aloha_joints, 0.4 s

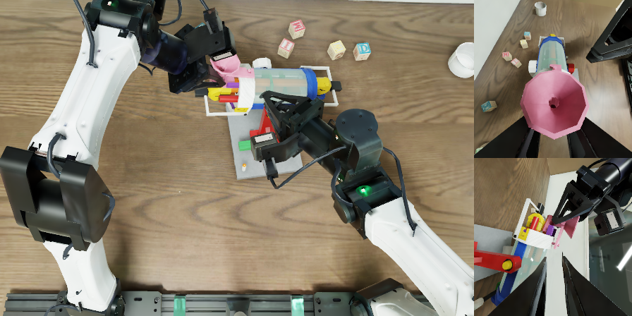R joints 22 72 36 22 -18 -92, 352 -47 234, 73 63 -25, 21 13 97, 21. L joints -12 115 109 -67 43 61, 409 46 221, 7 -70 -71, -99 -15 5, 30. Camera 40 33 856, 32 -3 -95, 0 -100 4
[-0.213, 2.010, 1.904, -1.162, 0.748, 1.072, 0.30, 0.380, 1.265, 0.635, 0.383, -0.320, -1.607, 0.21]

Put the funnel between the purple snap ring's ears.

[-0.168, 1.967, 1.920, -1.215, 0.762, 1.142, 0.29, 0.238, 1.177, 0.674, 0.278, -0.330, -1.492, 1.00]
